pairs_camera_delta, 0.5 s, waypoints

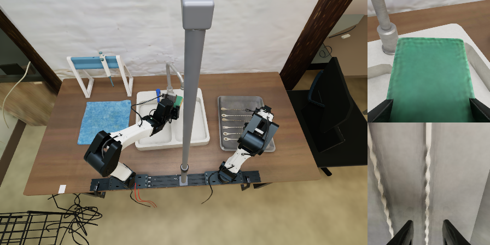R 371 89 1049, -3 49 87, -1 87 -49, 28. L -55 -91 975, 29 -45 84, 95 22 -21, 57. Camera 999, 1 -48 -88

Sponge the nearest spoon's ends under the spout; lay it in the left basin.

R: position x=+1 y=+12 z=+26 rotation rx=+0.6 ry=+0.7 rz=+0.1 grip=-7 | L: position x=+0 y=-5 z=-5 rotation rx=+1.0 ry=+0.4 rz=-0.7 grip=-41
